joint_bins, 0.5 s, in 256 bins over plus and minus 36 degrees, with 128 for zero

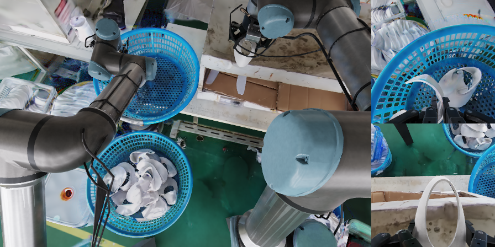R joints 74 -70 87 -108 -89 14, 637 -339 73, 1 2 -100, 49 87 2, 69. L joints 67 -36 68 -130 -78 121, 827 155 -135, 23 13 -97, 60 -80 3, 11. Camera 146 -13 779, 34 -7 -94, -23 -97 -1

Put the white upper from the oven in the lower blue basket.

174 112 182 79 116 215 85 135 84 222 79 104 131 0
